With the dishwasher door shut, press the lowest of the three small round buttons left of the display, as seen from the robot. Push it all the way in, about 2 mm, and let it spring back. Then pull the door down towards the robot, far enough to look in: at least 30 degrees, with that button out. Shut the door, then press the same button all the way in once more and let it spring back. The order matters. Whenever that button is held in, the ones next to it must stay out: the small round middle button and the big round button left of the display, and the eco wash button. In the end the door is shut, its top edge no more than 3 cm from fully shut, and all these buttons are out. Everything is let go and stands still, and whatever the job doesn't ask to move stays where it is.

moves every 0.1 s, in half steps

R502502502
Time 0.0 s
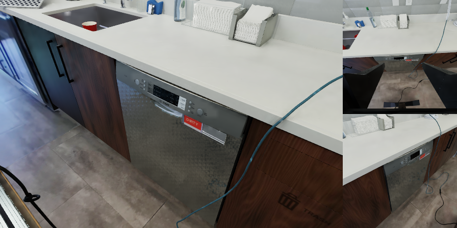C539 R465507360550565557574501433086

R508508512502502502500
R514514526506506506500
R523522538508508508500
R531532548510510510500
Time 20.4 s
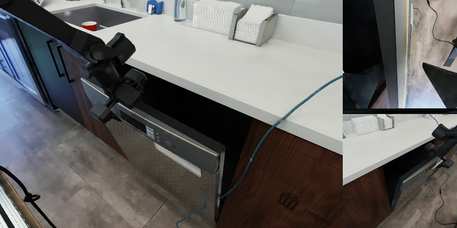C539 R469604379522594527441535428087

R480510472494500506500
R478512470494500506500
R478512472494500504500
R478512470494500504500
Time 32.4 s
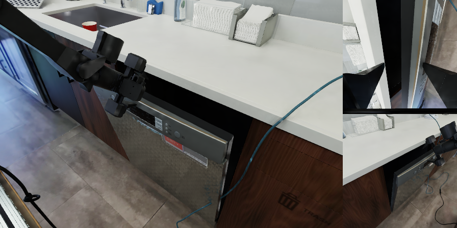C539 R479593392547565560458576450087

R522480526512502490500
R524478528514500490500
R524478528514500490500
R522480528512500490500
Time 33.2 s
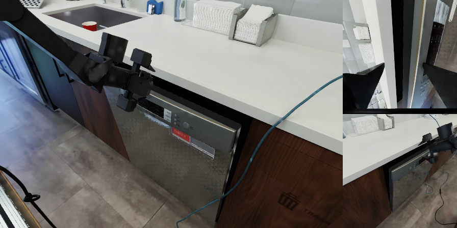C539 R485590400553552567466585460087

R522484526514500490500
R522482526512500490500
R520484524512500492500
R520482522510502490500
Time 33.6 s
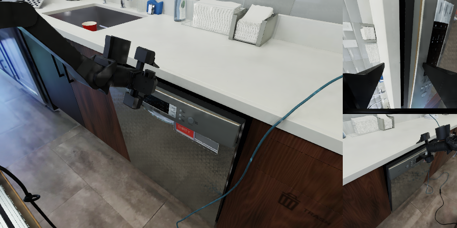C539 R489589405556545570471589466087

R516484520510500492500
R516486516510500492500
R514488516508500494500
R514490514506502494500
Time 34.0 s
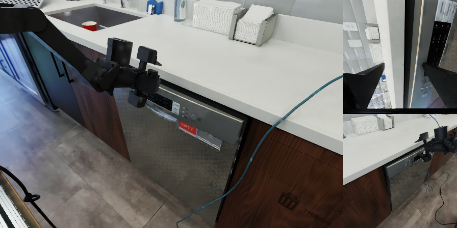C539 R491589408557539572474592470087

R512488514508502494500
R510488512508500494500
R512488510506500496500
R510490510506500496500
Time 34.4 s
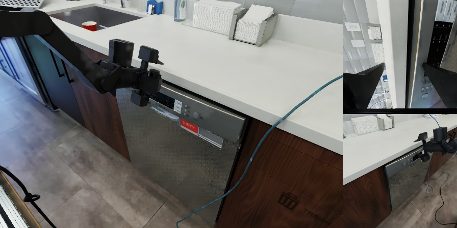C539 R493588410558536573476593473087

R508490510506500496500
R510490508506500496500
R510488510504500496500
R510490508504502496500
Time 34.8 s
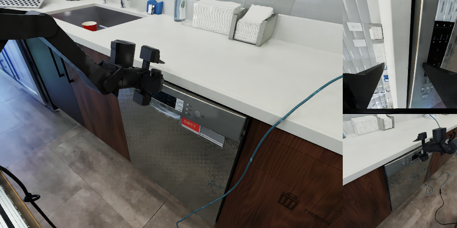C539 R494588411559533574478594475087

R510488508506502494500
R510488508506502494500
R508488510506500496500
R508492508
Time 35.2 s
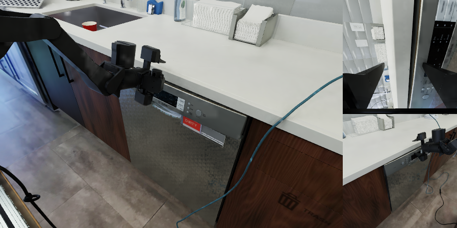C539 R495588413560531574480595477087

R508490508506500496500
R510490506506500496500
R506490504
R504488504
